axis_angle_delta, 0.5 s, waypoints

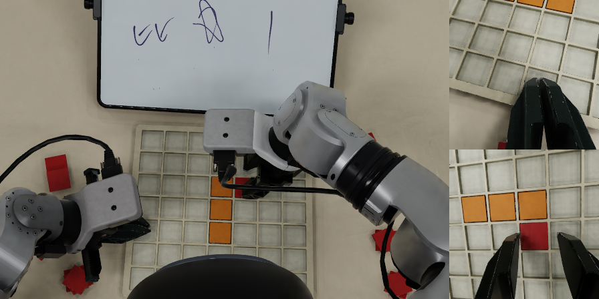R 313 -50 21, -7 39 -92, 99 -11 -12, 34. L 259 78 14, 13 -70 -70, -98 -18 0, 2. Camera -4 7 864, 39 -3 -92, -4 -100 2

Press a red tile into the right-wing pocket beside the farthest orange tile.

right position: -0.2 0.0 0.8; rotation: 0.36 0.82 0.44 0.5; gripper: 3.3
left position: -0.2 0.1 -0.3; rotation: 0.37 0.89 0.28 1.1; gripper: 0.2
